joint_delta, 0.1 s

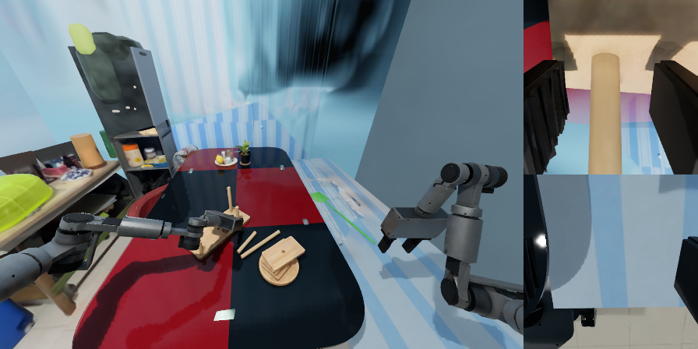R joints 131 -74 -54 -105 11 147 -9, 460 -440 160, 9 2 -100, 2 -100 -2, 72. L joints 25 71 -5 -72 -15 42 93, 704 120 42, 70 -29 -65, 39 92 0, 42. Base. Camera 79 -1 652, 87 0 -50, 0 -100 1

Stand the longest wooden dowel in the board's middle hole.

L501494497480503514500501 B500500500
